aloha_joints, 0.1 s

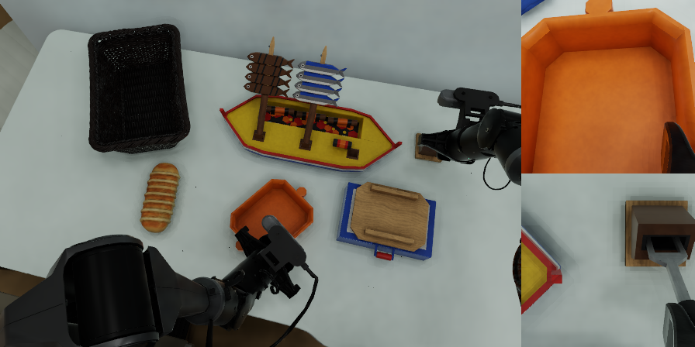R joints -2 136 -97 3 39 -7, 521 -292 97, 27 0 -96, 5 -100 1, 13. L joints -62 131 -48 -47 -36 25, 277 -24 56, 63 -32 -70, -56 -82 -14, 25. Camera 116 -16 823, 36 8 -93, 23 -97 0
[-1.084, 2.279, -0.846, -0.821, -0.630, 0.445, 0.25, -0.028, 2.370, -1.688, 0.060, 0.675, -0.128, 0.13]

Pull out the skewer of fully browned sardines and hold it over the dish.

[-1.062, 2.230, -0.791, -0.820, -0.690, 0.406, 0.40, -0.027, 2.280, -1.607, 0.054, 0.685, -0.123, 0.00]
